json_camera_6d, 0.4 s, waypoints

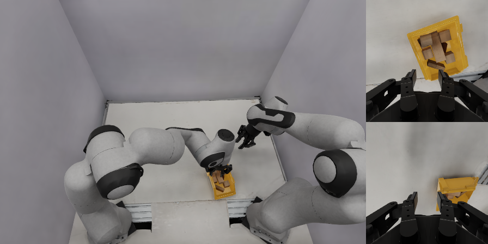R 316 119 1123, -41 67 62, 23 74 -64, 37. L 174 269 1046, 1 66 75, 100 7 -7, 42. Camera 1168, 1 -55 -84
{"right": {"position": [0.316, 0.119, 1.123], "rotation": [0.884, 0.115, 0.453, 0.231, 0.736, -0.637], "gripper": 0.037}, "left": {"position": [0.174, 0.269, 1.046], "rotation": [0.095, -0.745, 0.660, 0.995, 0.067, -0.068], "gripper": 0.042}}

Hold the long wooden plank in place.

{"right": {"position": [0.315, 0.120, 1.122], "rotation": [0.883, 0.116, 0.455, 0.231, 0.737, -0.636], "gripper": 0.037}, "left": {"position": [0.204, 0.287, 1.076], "rotation": [-0.211, -0.732, 0.648, 0.977, -0.174, 0.122], "gripper": 0.040}}
